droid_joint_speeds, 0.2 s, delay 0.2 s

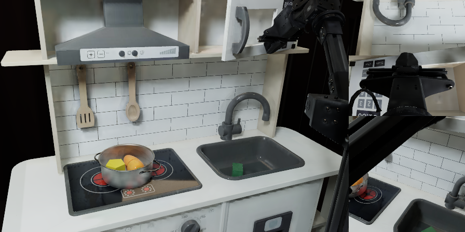R joints -33 3 -37 22 80 -24, 341 -154 284, 75 -4 -66, 7 100 1, 0. Camera -194 333 385, 84 -40 -37, -42 -91 3

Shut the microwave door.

[0.11, 0.26, -0.36, -0.08, 0.05, 0.12, 1.00]
